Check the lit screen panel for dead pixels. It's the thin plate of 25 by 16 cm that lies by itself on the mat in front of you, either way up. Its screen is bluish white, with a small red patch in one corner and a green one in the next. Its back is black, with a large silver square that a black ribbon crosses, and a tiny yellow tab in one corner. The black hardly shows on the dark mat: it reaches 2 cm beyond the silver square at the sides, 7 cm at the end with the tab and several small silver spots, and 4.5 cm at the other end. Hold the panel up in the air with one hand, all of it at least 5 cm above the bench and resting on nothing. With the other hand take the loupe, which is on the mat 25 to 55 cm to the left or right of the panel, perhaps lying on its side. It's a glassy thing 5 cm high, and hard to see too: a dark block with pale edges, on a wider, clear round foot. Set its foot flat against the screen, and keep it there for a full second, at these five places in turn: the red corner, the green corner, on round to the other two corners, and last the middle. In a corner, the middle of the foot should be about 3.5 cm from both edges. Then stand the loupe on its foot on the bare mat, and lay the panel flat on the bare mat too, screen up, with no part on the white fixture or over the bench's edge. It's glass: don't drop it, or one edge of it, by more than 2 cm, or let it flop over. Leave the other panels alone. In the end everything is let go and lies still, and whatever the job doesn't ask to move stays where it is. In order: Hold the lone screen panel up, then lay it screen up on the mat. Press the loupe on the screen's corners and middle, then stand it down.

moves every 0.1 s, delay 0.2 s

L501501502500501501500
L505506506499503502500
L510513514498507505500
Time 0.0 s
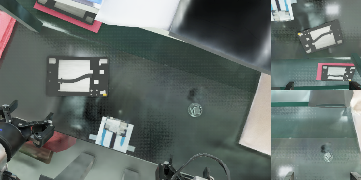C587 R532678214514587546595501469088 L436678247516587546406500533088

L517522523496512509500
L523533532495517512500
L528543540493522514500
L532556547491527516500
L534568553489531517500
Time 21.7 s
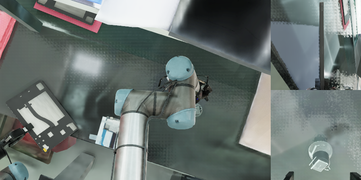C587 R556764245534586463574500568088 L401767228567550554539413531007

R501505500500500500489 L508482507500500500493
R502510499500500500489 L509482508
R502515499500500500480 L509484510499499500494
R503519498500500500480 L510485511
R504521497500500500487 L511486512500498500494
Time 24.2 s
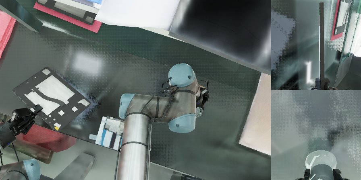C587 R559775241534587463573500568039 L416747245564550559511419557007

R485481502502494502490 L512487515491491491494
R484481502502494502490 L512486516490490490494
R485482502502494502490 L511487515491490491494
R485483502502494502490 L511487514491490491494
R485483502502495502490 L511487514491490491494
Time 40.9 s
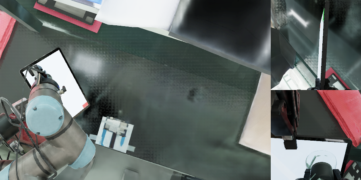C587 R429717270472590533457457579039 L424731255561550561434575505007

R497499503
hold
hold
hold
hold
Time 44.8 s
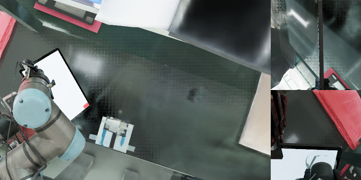C587 R423719273472590534457457579039 L424731255561550561434575505007

R515509516
R515509516
R515509516499499500490
R515509517
R515510517
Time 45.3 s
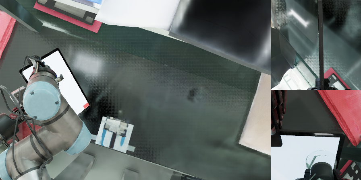C587 R428722276472590533456458580039 L424731255561550561434575505007

R515510517
R515510517500499501490
R515510517
R515510517499499501490
R515510516
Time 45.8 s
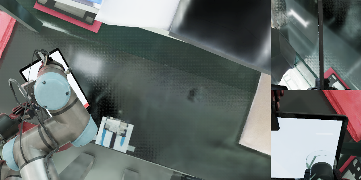C587 R432726281472591532456459580039 L424731255561550561434575505007

R509511514
R504513512
R500511509
R498508506
R498504504
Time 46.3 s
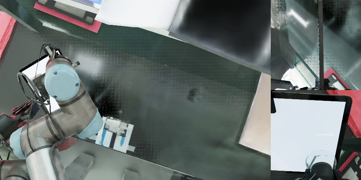C587 R435730285471591530455459580039 L424731255561550561434575505007

R498502503
R499501502
hold
hold
hold
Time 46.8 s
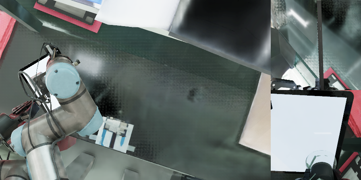C587 R435732286471591530455459580039 L424731255561550561434575505007

hold
hold
R499499501
hold
R499500501
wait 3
R503496499
R507492497
R508493491
R508494486
R507496481
R505498479500499501490
R504499477
R503499476
R503500476
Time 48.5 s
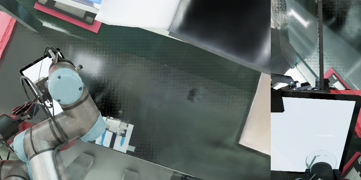C587 R437731282471591530455460580039 L424731255561550561434575505007

R503500478
R503500478501500502490
R503500478
R503500478
R503500477
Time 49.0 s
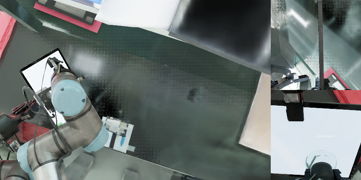C587 R438732275470591530455459579039 L424731255561550561434575505007

R503500476
R503500476500500501490
R503500476
R503500478
R499503482
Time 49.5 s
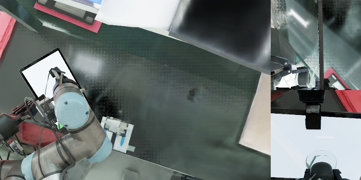C587 R439733268469590530455459579039 L424731255561550561434575505007

R496506486
R494506491
R494505495
R496502498
R497501499
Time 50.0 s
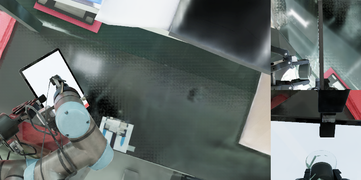C587 R439735262469590530456459580039 L424731255561550561434575505007

R497500499
R497500499
R497500499
R498500499
R498500499
R498500499
R498500499
R498500499
R498500499
R498501499
R498501499
R498501499
R501497499
R505492499
R508487499
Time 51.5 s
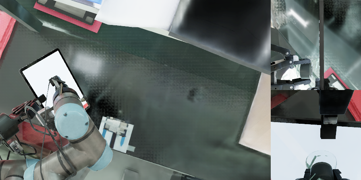C587 R438735262469590530456458579039 L424731255561550561434575505007

R511482500501501500490
R510481501
R511478502503502499490
R511477502503502499490
R510479502503502499490
R507483502502502499490
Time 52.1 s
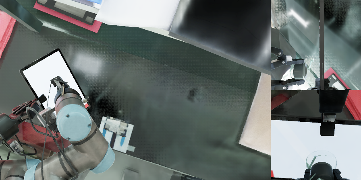C587 R441732262470590530456458580039 L424731255561550561434575505007

R505488502
R503492502
R502494502
R501495502
R500496502
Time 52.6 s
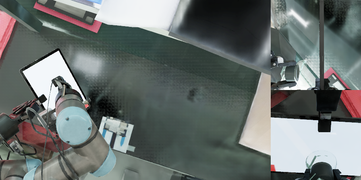C587 R443728262471590532457458580039 L424731255561550561434575505007

R500497501
hold
hold
hold
hold
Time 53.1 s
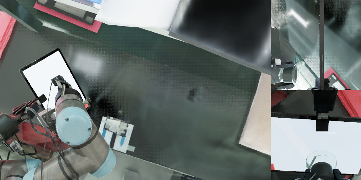C587 R443727262471590533457457580039 L424731255561550561434575505007

hold
R503505501501497498490
R506510502502495496490
R509514503503492494490
R511519503503491492490
R512521503504490492490
R512521504504489491490
R513521504504489491490
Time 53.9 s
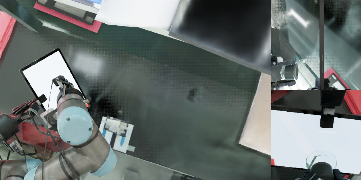C587 R444729263473590534451457576039 L424731255561550561434575505007

R513521504503489491490
R513522504503489491490
R513522504503489491490
R513522504503489491490 L499506500498499498494
R513522504504489491490 L499511500497498497494
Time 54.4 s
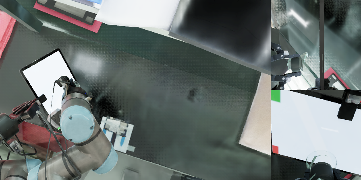C587 R448734264477591535439459568039 L424731255561550561434575505007

R513521504504489491490 L499516500495496495494
R513521503504489491490 L499519499494495494494
R513521503504489490490 L500521499494494494494
R513521503503490490490 L500522499494494493494
R513522504503490490490 L499523499494494493494
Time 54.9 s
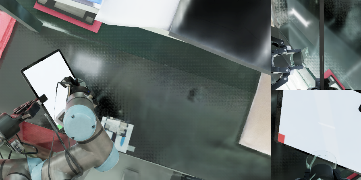C587 R451740265481591536430462560039 L424734255561550561436577502007

R513522504503489491490 L500523499493494493494
R513522504504489491490 L499523499493494493494
R513522504504489491490 L499523498493494493494
R513521504504489491490 L499523498493494494494
R513521504504489491490 L499523499493494494494
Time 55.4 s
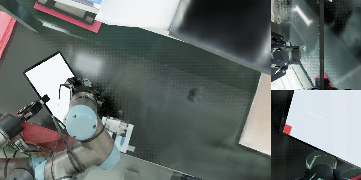C587 R455746267486591538419467549039 L424741254561550562442581492007

R513521504503489491490 L499523499493494494494
R513521503503489491490 L500523499493494493494
R513521503503489490490 L500523499494494493494
R513521503503489490490 L500523499494494493494
R513521504504490490490 L500523499494494493494
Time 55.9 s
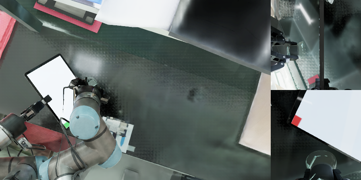C587 R459752268490591541412473538039 L423747254560550562448584483007

R513522504504490491490 L500523498493494493494
R514522504504490491490 L499524498493494493494
R514522503504489491490 L499524498493494493494
R514521503503489491490 L499523499493494494494
R513521503503489491490 L499523499494494494494
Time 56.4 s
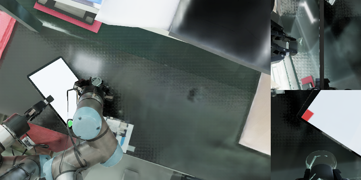C587 R463757270494590544406481527039 L423754254560550563456586474007

R513521504503489491490 L499523499494495495494
R513521504503489491490 L500523499495496495494
R513521504504489490490 L500522500494498498532
R513521504504489490490 L500521502492500501532
R513521503504490491490 L500521501490501505538
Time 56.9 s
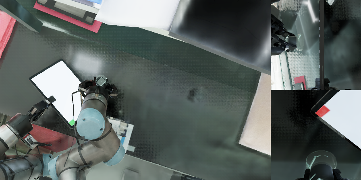C587 R467763271497588547402489516039 L423761254560550563462586467007

R513521503503490491490 L499522501488501509538
R511522502503492493490 L499522500487501511540
R509523502502493494490 L498523499487500513524
R506524501501495496490 L497523497487500513511
R504524500501497497490 L496522496488500512508
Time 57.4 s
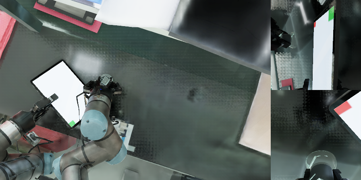C587 R470769272500587550400497505039 L423768254557560557458580458043

R503521500 L495521494489500511505
R502517499 L495520494491500509500
R501512499500499499514 L494517493493500508500
R501508499499499499510 L493514492494500506500
R501505499499499499524 L492510492496500504500
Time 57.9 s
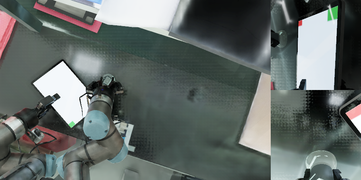C587 R471774273501586551400500502039 L422774253549572549449569449052

R501503499499500499524 L491507491497500503500
R501501498499500500534 L491504490
R500499498500500500522 L490502490
R500495496500500500522 L489498489
R500490494500500500517 L488494488
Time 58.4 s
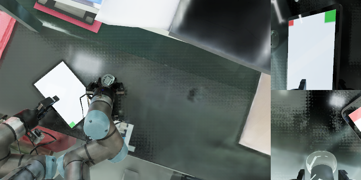C587 R471776273501586551400501501059 L420777251546576546446565446053

R500486492500500500512 L488489488
R499484491500500500508 L488487488
R499482491 L490484490
R499481491 L492482491
R499480493 L494480493500500500509
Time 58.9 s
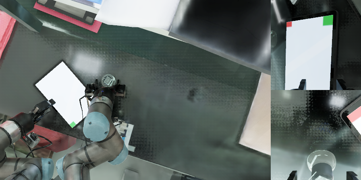C587 R472773271501586551400501502079 L416775247545577545446564446053

R499479494 L495479495500500500509
R500479495 L496478496500500500518
R500479496 L497478497500500500518
R500479497500500500506 L497478497500500500523
R499479497500500500506 L497478497500500500518
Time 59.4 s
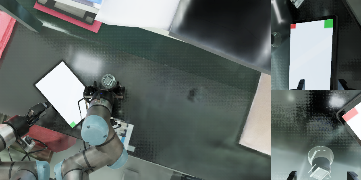C587 R471768269501586551400501502080 L414769245545577545446564446059

R499478498501500500508 L498478497500500500523
R499478498501500500508 L498478498500500500517
R499483499 L498483498500500500514
R499488499 L499488499500500500508
R499492500 L499493500500500500505
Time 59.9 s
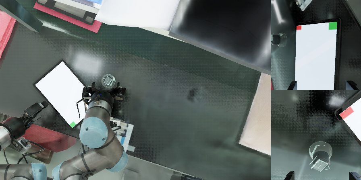C587 R472762268502586551400501502086 L414763244545577545446564446081

R499495500 L499496500
R499497500 L500498500
R499497500
R499498500
hold
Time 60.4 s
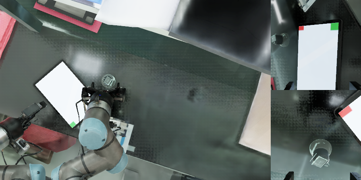C587 R472760268502586551400501502088 L413761244545577545446564446088

hold
hold
hold
hold
hold
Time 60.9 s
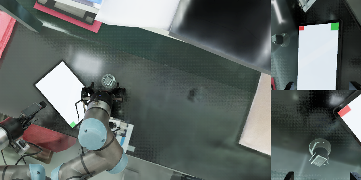C587 R471759268501586551400501502088 L413761244545577545446564446088

hold
hold
hold
hold
hold
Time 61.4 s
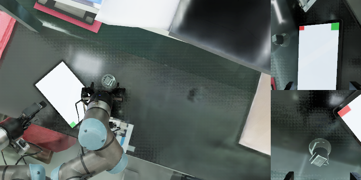C587 R471759268501586551400501502088 L413760244545577545446564446088

hold
hold
hold
hold
hold
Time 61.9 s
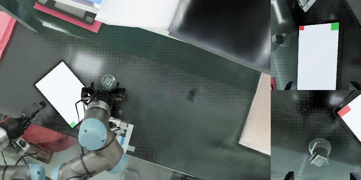C587 R471759268501586551400501502088 L413761244545577545446564446088

done
